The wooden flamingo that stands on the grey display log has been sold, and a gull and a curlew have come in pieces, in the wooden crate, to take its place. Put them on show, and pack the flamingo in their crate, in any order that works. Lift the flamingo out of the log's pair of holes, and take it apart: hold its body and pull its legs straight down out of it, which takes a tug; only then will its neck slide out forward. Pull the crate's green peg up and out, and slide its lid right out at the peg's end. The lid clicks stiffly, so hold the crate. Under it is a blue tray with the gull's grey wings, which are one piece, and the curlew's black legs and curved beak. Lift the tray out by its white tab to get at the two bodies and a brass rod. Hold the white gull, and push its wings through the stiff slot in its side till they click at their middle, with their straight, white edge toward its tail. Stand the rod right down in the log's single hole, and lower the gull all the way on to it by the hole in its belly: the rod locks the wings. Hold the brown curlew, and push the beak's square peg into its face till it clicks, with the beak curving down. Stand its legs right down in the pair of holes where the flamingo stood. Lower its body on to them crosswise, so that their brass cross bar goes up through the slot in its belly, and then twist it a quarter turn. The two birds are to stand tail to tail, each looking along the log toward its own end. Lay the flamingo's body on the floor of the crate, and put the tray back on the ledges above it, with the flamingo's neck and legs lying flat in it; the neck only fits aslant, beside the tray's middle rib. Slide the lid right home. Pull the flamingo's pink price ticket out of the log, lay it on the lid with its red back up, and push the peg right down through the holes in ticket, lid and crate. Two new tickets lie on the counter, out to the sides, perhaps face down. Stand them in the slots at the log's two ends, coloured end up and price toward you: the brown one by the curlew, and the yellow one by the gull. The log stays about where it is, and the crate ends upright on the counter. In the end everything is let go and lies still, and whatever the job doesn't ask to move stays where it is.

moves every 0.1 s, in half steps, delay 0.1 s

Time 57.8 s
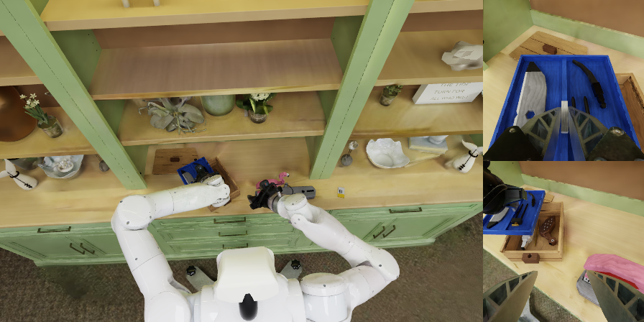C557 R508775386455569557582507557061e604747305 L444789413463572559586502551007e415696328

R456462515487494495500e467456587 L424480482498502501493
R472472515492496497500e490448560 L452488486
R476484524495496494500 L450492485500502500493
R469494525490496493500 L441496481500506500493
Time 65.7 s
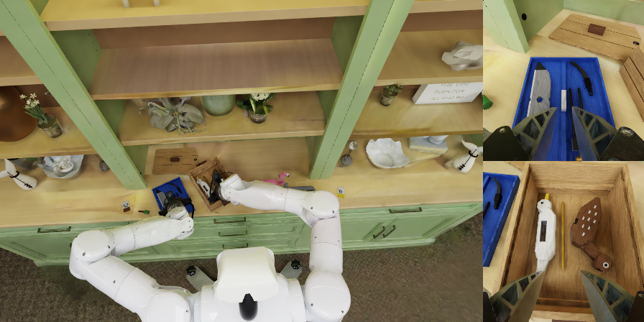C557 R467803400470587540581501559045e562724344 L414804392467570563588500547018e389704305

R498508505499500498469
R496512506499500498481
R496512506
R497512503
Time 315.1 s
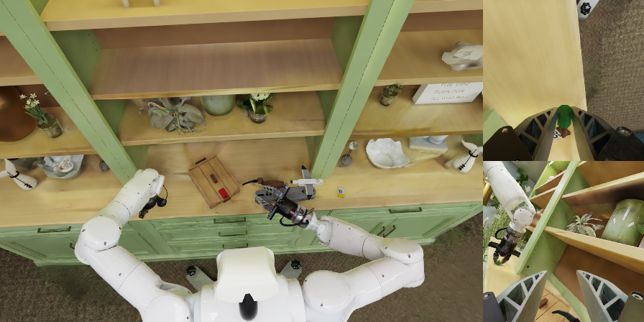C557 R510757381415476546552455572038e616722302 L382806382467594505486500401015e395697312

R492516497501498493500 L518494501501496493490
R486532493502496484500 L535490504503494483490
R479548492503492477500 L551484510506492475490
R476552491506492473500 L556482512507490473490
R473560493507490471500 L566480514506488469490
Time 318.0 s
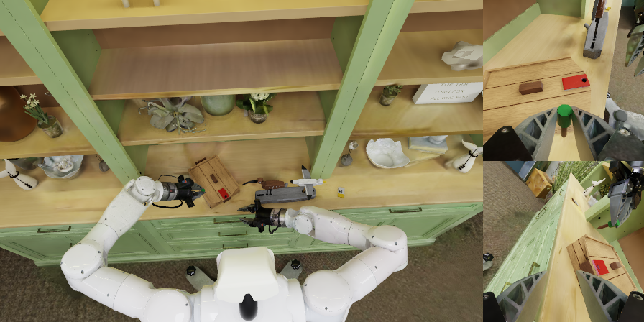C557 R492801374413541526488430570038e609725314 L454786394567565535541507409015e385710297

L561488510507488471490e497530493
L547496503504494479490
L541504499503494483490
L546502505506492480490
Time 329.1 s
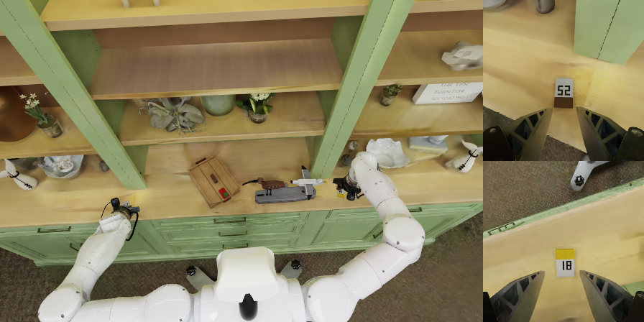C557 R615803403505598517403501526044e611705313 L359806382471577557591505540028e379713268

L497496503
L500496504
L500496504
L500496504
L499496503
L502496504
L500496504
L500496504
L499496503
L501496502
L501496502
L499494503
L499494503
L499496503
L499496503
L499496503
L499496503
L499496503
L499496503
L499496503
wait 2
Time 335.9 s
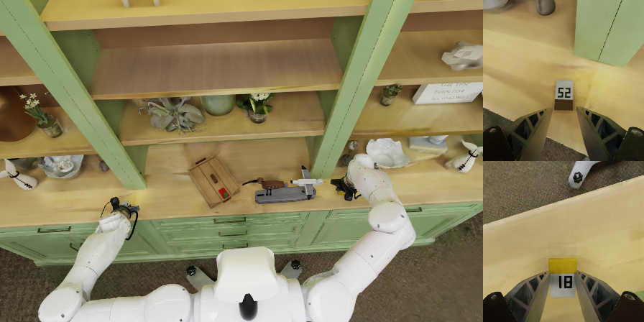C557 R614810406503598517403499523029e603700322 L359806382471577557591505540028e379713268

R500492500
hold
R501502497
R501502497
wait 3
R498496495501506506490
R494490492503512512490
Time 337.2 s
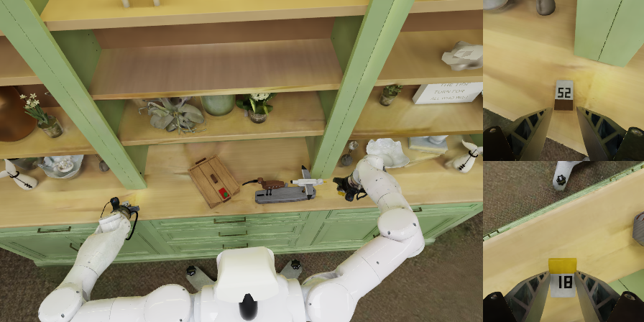C557 R612805403492598520408485537029e608698316 L359806382471577557591505540028e379713268

R483468492508528527490e523492459
R491470489507528525490
R486472489508526527490
R484474490506526528490
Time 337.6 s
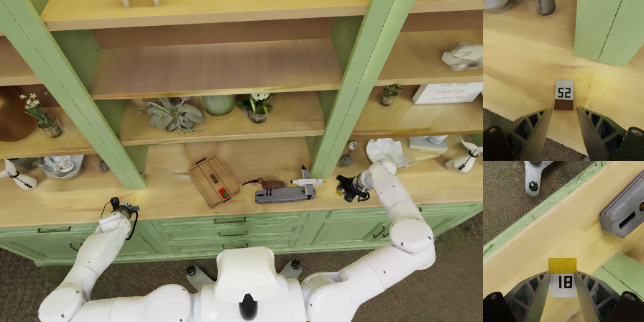C557 R608800401478594528422466552029e613698307 L359806382471577557591505540028e379713268

R483476488503526527490
R484478490503526527490
R484480490504526529490
R485482487502526530490
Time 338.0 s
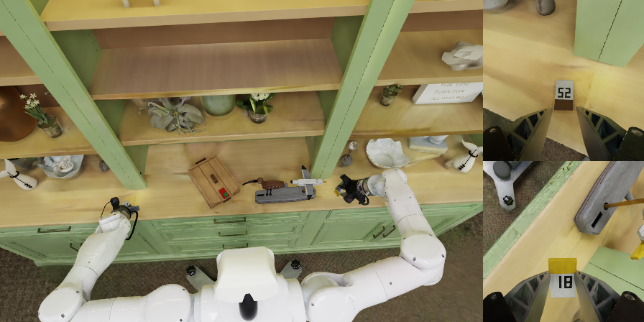C557 R605795398466587535441451565029e618701298 L359806382471577557591505540028e379713268

R485482487502526530490
R484482490502526530490
R482482490502526530490
R482478490502526530490
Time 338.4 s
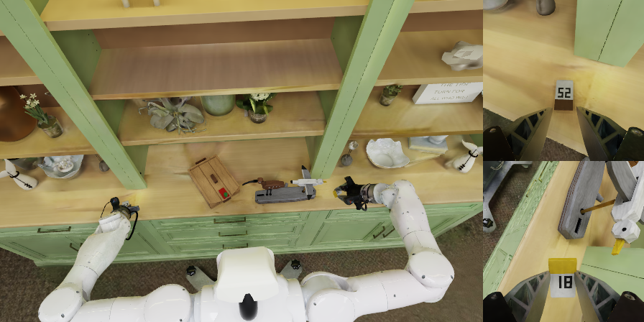C557 R602793395456579543466441573029e621708288 L359806382471577557591505540028e379713268

R481480493502526530490
R483482497502526530490
R482488499502526530490
R482494499502528530490
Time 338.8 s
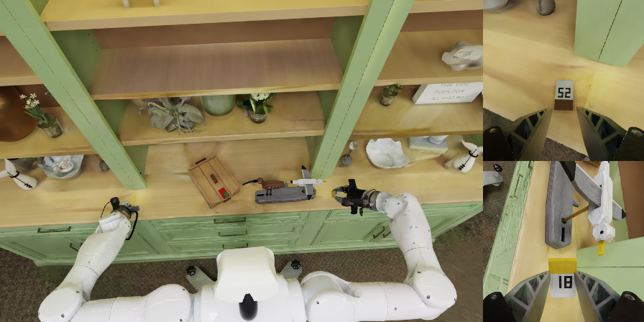C557 R598790393449568552493436577029e622716278 L359806382471577557591505540028e379713268

R480498500502528530490
R479502503502526528490e497514469
R479504503502526528490e497506475
R482510499502526528490
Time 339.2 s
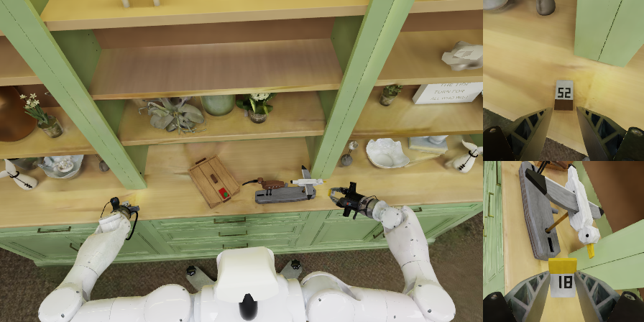C557 R594790393447556564522437574029e621722271 L359806382471577557591505540028e379713268

R483512497500526529490
R481512497500526529490
R479510498502526528490
R478510499500526529490
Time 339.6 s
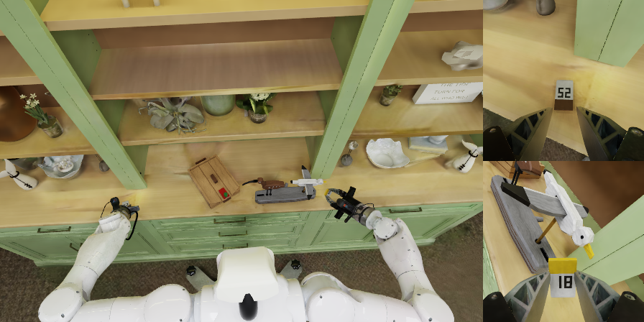C557 R591791394450545574548443567029e620726265 L359806382471577557591505540028e379713268

R478508501500526529490
R478506501502526528490
R478508499502526528490e492514482
R478508499501526530490e493514485
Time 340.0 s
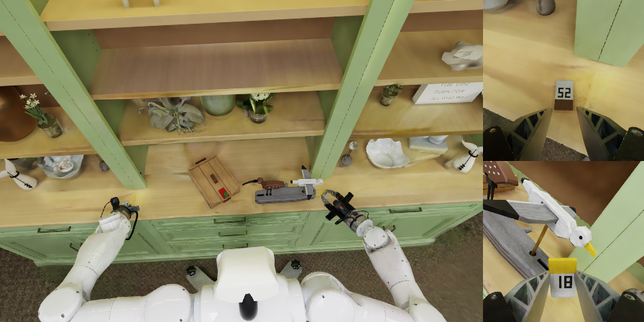C557 R587793394457534584571455555029e617731260 L359806382471577557591505540028e379713268

R477512497500526529490
R479512498500526529490
R476508500501526530490
R478508501500526529490
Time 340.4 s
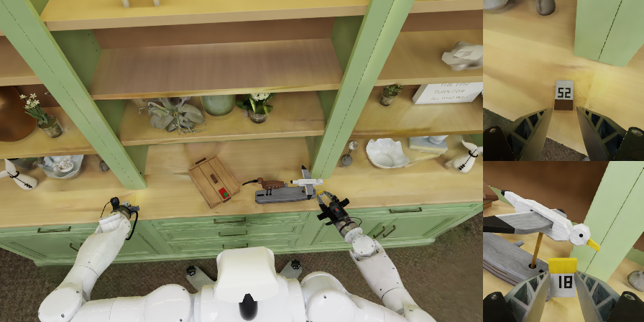C557 R584795394468526591588472539029e615736256 L359806382471577557591505540028e379713268

R476508504502526528490
R477506508502526528490
R475508518503524525490
R477506528503520521490
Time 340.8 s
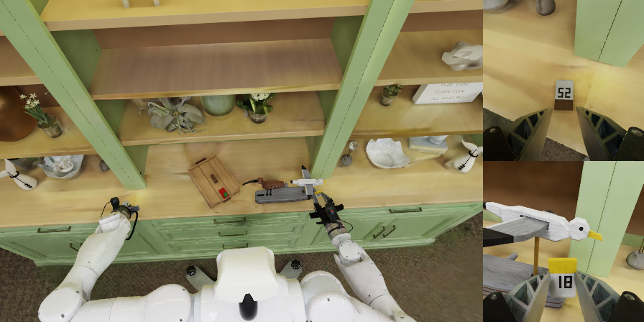C557 R580797395481521596597490521029e610744253 L359806382471577557591505540028e379713268

R483504521501512513490e487528515
R489502520501508506490e492520517
R492502521500506504490
R494502520501506506490
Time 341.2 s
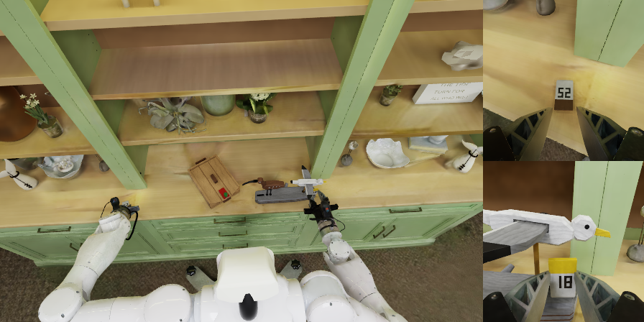C557 R577798399488519598599498512029e606751255 L359806382471577557591505540028e379713268

R497502517502506504490
R500504509
R500502509
R500504511500502500490
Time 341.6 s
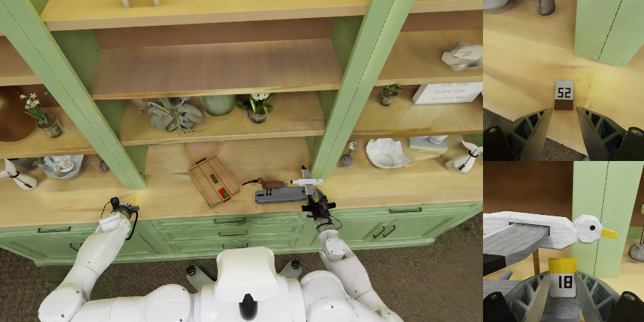C557 R576798402491518598600500510029e604754257 L359806382471577557591505540028e379713268

R498502514
R499504513500504500490
R501500508
hold
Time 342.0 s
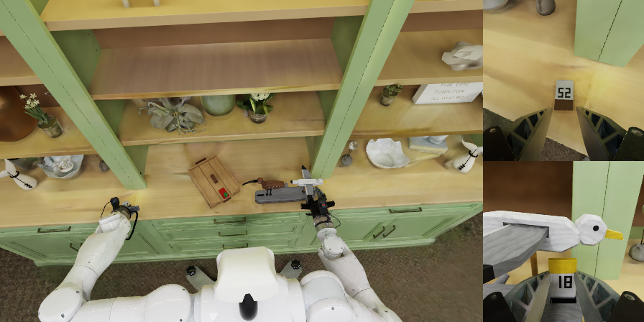C557 R576798404492517598600501508029e603756259 L359806382471577557591505540028e379713268

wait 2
R501502502
R501504502
R502508499
R502508499498500501490
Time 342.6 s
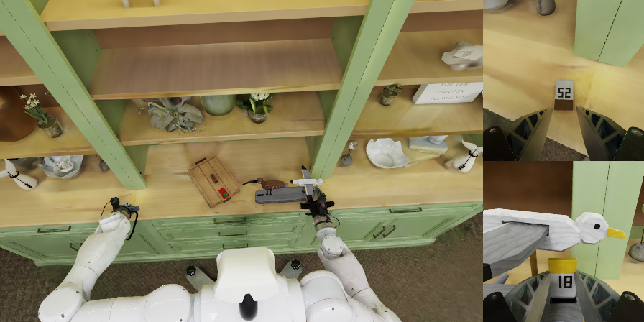C557 R576799404493518598600500507029e603757259 L359806382471577557591505540028e379713268

R500508500
R500510500
R502512499
R502512499
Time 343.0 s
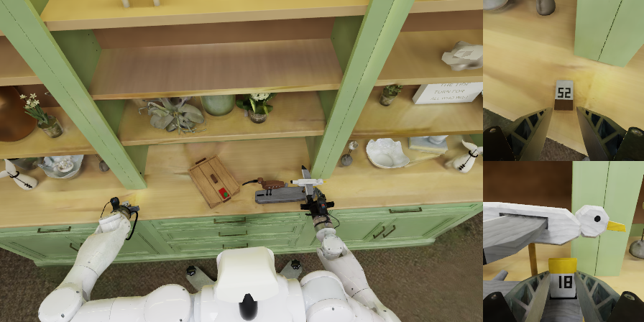C557 R576801404492518598600501508029e602757259 L359806382471577557591505540028e379713268

R501512502
R500514500
R501516497
R501518497
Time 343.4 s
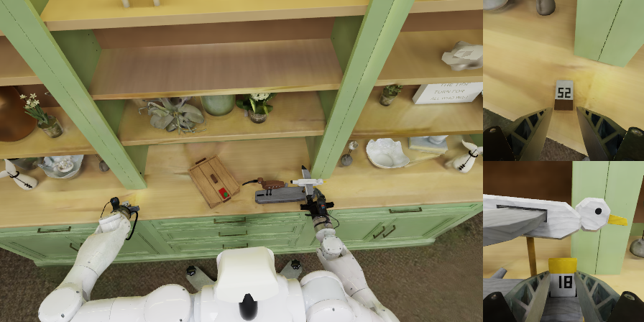C557 R576802404492517598600501508029e602758260 L359806382471577557591505540028e379713268

R501518497
R502516499
R500512500
R500508500
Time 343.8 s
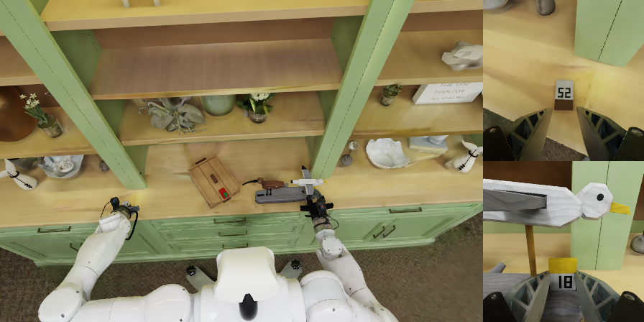C557 R576804404492518598600501508029e601759260 L359806382471577557591505540028e379713268

R501506497
R501506497
R501506497
R501506497
R501506497
R501506497
R501506497
R502506499
R502506499
R502504499498500501514
R502504499497500499511
R502504499499500498508
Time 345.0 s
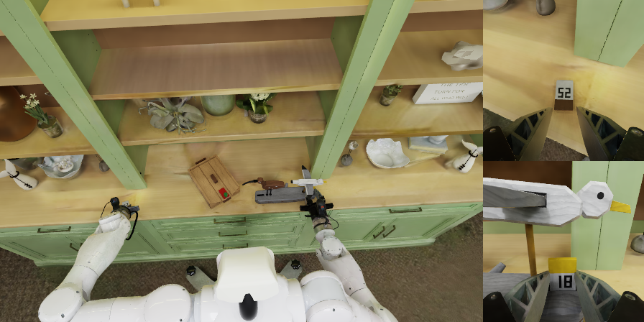C557 R576806404492519598600501508038e601759260 L359806382471577557591505540028e379713268

R499494503
R499494503
R499492503
R500492504
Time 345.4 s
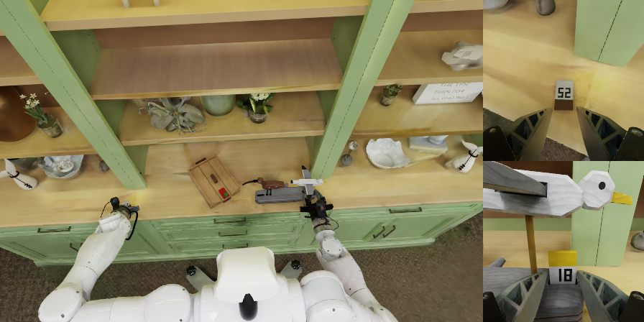C557 R576806403492519598600500508038e601758259 L359806382471577557591505540028e379713268

R500492504
R502490490
R503486477
R504486470
R505484472
R504486474
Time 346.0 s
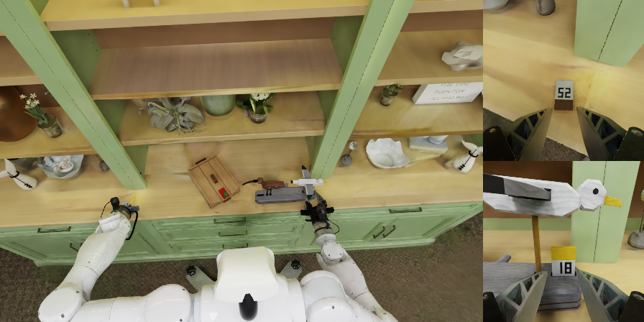C557 R576805398492519598600501508038e602756256 L359806382471577557591505540028e379713268

R504486480
R502488486
R504486489
R502486490
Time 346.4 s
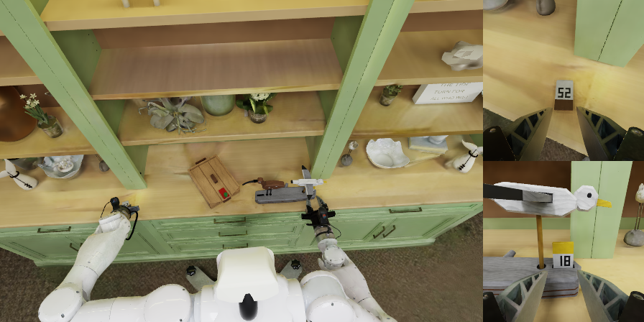C557 R576805394492519598600501508038e603753252 L359806382471577557591505540028e379713268

R503486492
R502488490
R502488495
R502488499
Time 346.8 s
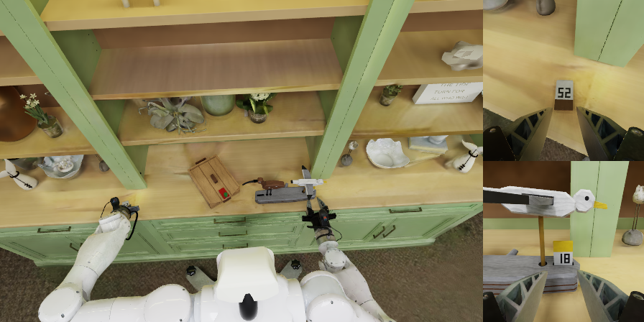C557 R576804391492519598600501508038e603752251 L359806382471577557591505540028e379713268

R502488504
R502488505
R502490505
R502490505
R502490505
R502488505
R502488505
R500492504
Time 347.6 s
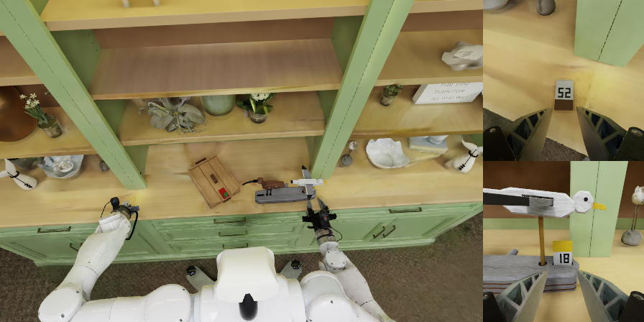C557 R577804391492519598600500508038e604752250 L359806382471577557591505540028e379713268

R499492503
R499494503
R499494503
R499494503
R499494503
R499494503
R499496503
hold
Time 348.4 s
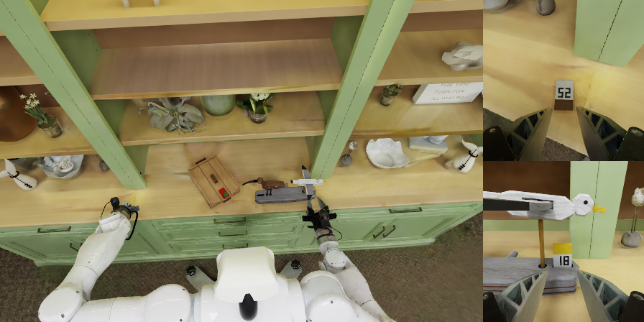C557 R577803392492518598600500508038e604752250 L359806382471577557591505540028e379713268

hold
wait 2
L497504503500500500510
L496508506498500501510
L498512510498500501506
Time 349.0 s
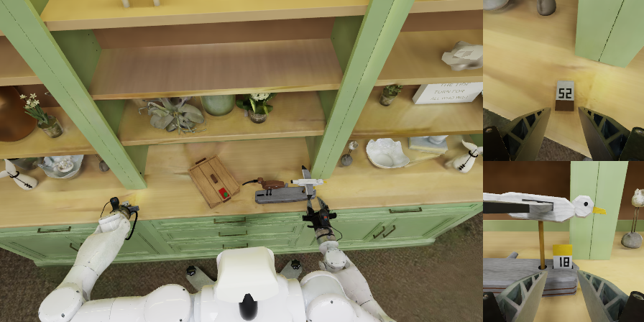C557 R577803392492518598600500508038e604752251 L358806383471577557591505541037e379714269

L500514509
L498514505
L497514508
L498514510
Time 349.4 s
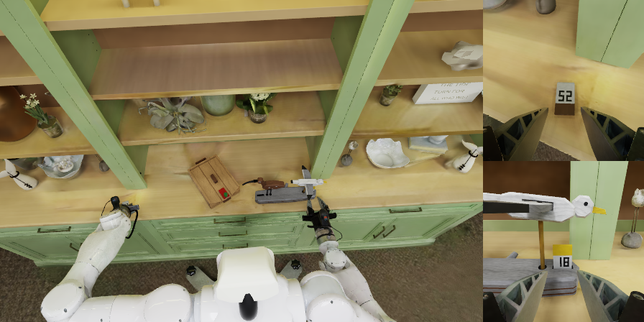C557 R577803392492518598600500508038e604752251 L357808384470577557591505541038e379714271

L499512507
L499512507
L497514508
L498512510
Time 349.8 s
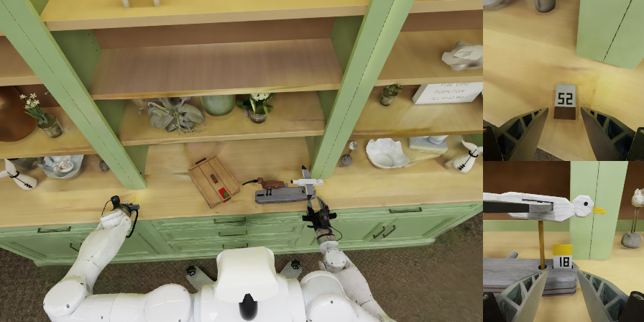C557 R577803392492518598600500508038e604752251 L357810386470577557591505541038e379715274

L497512508
L498512510
L499512507
L500512509
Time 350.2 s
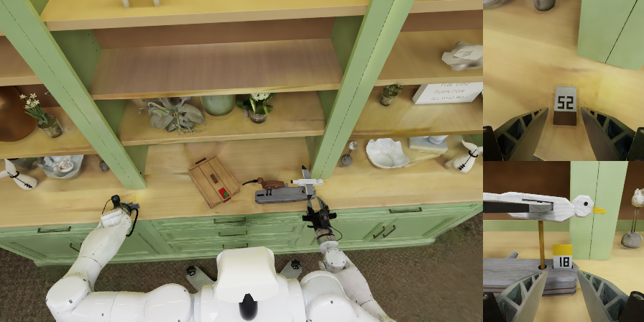C557 R577803392492518598600500508038e604752251 L356812388470577557591505541038e379716276

L497514508
L497512508
L497512508
L498512510
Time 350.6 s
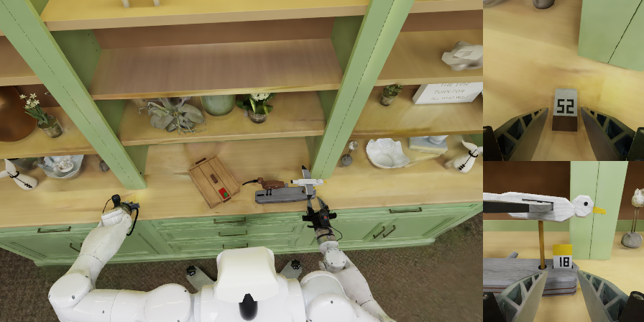C557 R577803392492518598600500508038e604752251 L355813389470577557591505541038e379716278

L499512507
L500512504
L500512504
L501512502
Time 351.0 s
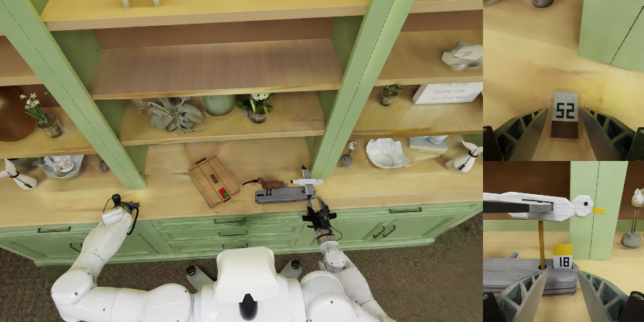C557 R577803392492518598600500508038e604752251 L354815391470577557591505541038e380717280

L501510502
L502508499
L502508499
L504510498
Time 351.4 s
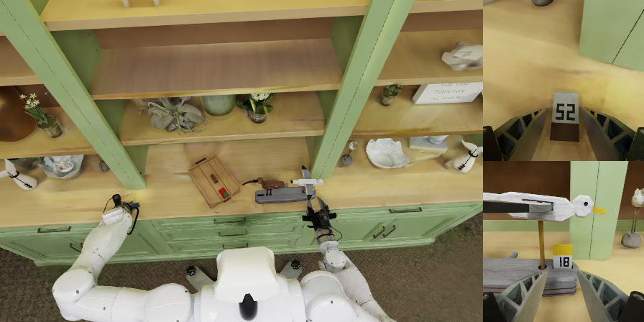C557 R577803392492518598600500508038e604752251 L354816391470577557591505541038e380718281

L500500500
L500500500500500500500
hold
hold
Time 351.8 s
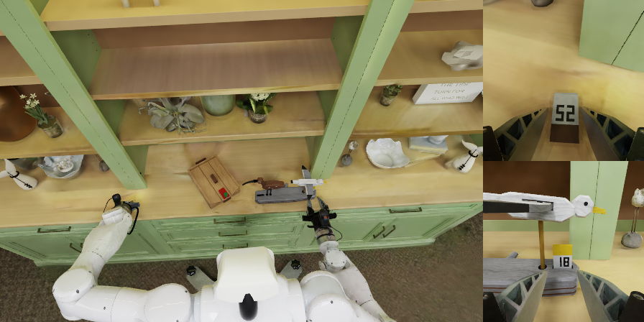C557 R577803392492518598600500508038e604752251 L354816391470577557591505541038e380718281

L502502499500500500461
L502502499500500500461
L501502497500500500471
L499502498500500500471
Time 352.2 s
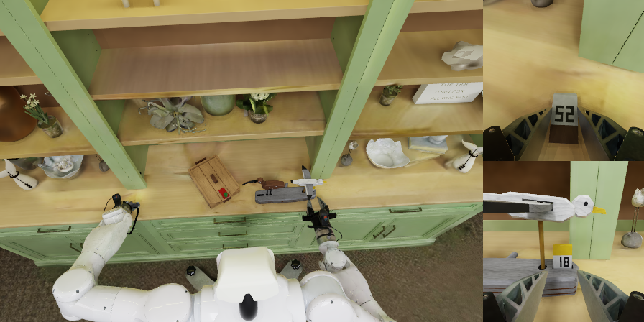C557 R577803392492518598600500508038e604752251 L354816391470576557591505541029e380717281

L499502498500500500471
L499496498
L499490498
L500480500
L501470502
L500464504
L500462504
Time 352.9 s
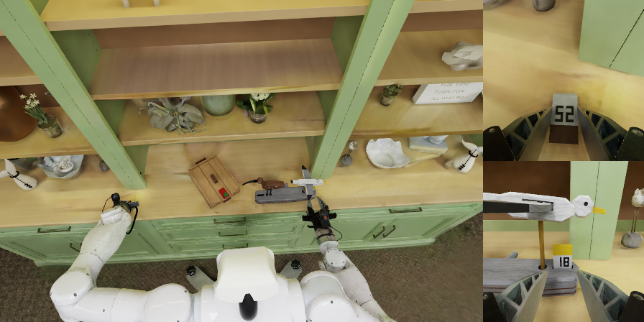C557 R577803392492518598600500508038e604752251 L354812391470577557591505541029e380717279

L500474504
L499488503
hold
hold
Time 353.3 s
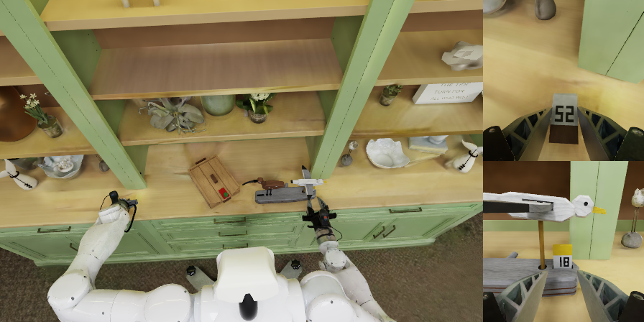C557 R577803392492518598600500508038e604752251 L354809391470576557591505541029e379716278

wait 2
L513496501501506506490
L526492499499514512490
L539492498498520516490
L540492495499522518490
L550492495501526522490
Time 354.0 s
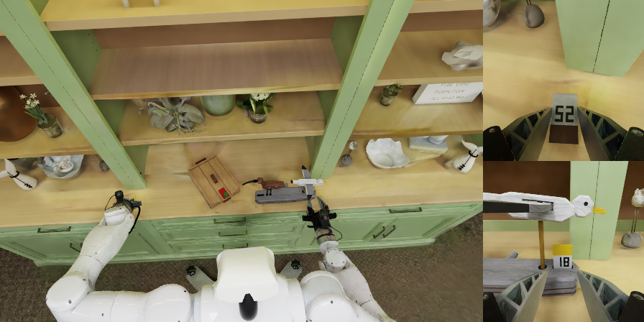C557 R577803392492518598600500508038e604752251 L359807391469574560594514531029e379715276

L552490494500528524490
L558492492497530523490
L556492492498528525490
L556492492498528525490
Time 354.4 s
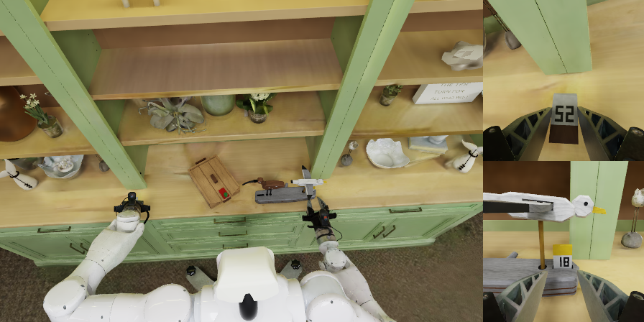C557 R577803392492518598600500508038e604752251 L370804391470568567594531512029e379715273

L558494492497530523490
L556492492500530524490
L558494492500530524490
L557496490497528523490
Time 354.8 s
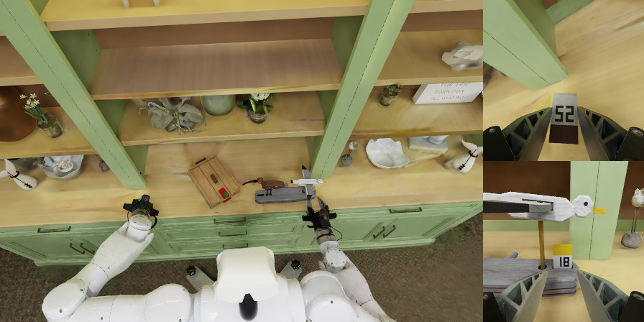C557 R577803392492518598600500508038e604752251 L381801390472563573588548492029e379715271

L556494492497528523490
L557492494498530525490
L558492492498530525490
L558494492500528524490
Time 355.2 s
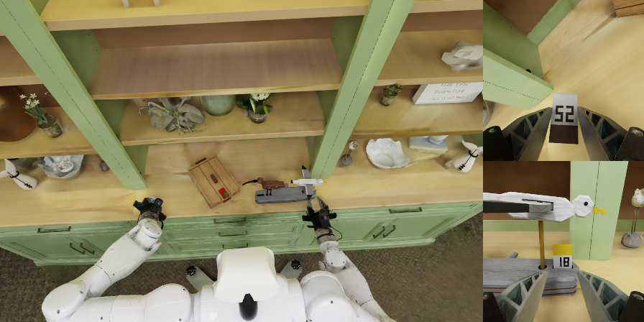C557 R577803392492518598600500508038e604752251 L392798390477559578574563475029e379715270

L558494492499528522490
L558494492497530523490
L558492493498530525490
L556492492498528525490
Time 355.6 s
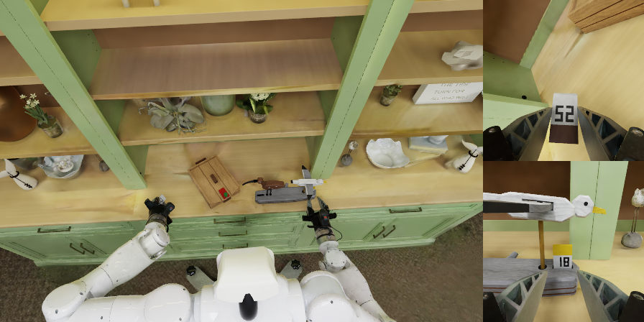C557 R577803392492518598600500508038e604752251 L404795389484554582551576460029e379715270

L560494493497530523490
L560492493497530523490
L558492493500530524490
L561490494500530524490
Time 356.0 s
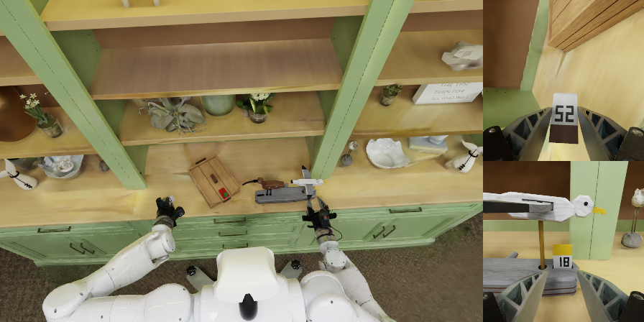C557 R577803392492518598600500508038e604752251 L414793388491553584530582452029e379715270

L558492493497530523490
L559490495499530522490
L557490496500528524490
L558492493498528525490
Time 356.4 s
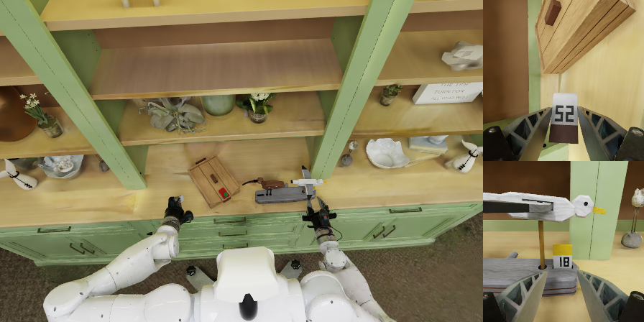C557 R577803392492518598600500508038e604752251 L425791387499553585504585448029e379715272

L561490494498530525490
L561490494500530524490
L564490495499530522490
L568494496495528524490
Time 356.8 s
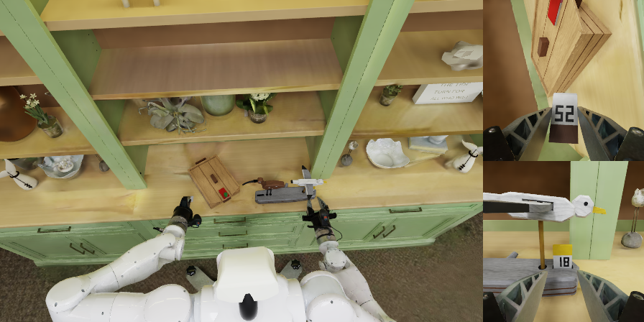C557 R577803392492518598600500508038e604752251 L437789386507554584478583449029e379716275

L574494499494528525490e506518543
L580498501491526524490e511524559
L580500503490522522490
L565498504491516515490
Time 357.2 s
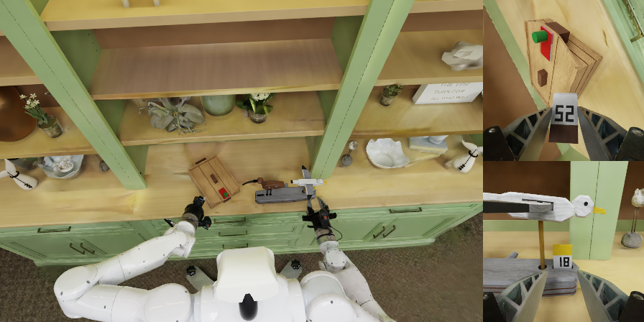C557 R577803392492518598600500508038e604752251 L452789385511562578452572450029e382718286

L564498506491514515490
L568502509489514520490
L571500507492514517490
L569502508490514518490
